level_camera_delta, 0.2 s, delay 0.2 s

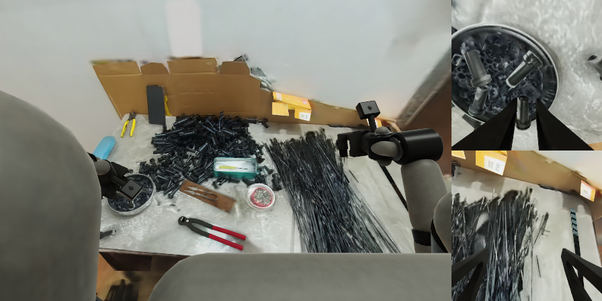R 403 428 453, 12 66 74, 98 -20 2, 89. L -318 545 326, 0 100 0, -42 0 -91, 22. Base. Camera 592, 1 72 69, 100 -2 0

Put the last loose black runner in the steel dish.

R500500500500500500500 L490462525501486500511 B500500501
